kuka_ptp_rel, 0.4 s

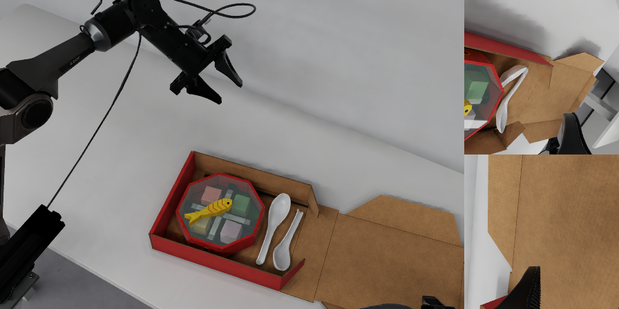R joints -71 96 -29 74 57 -63, 240 -446 67, 76 23 -60, -55 -27 -79, 99. L joints -13 115 -112 -42 71 -44, 433 44 247, 16 -70 -70, 53 -54 66, 46. Camera -201 -297 984, 54 28 -79, 46 -89 0

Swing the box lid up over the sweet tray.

R: PTP_REL {A1 2.27, A2 -17.85, A3 -0.89, A4 -9.04, A5 4.23, A6 10.72}
R: GRIP(99.4)
L: GRIP(46.3)
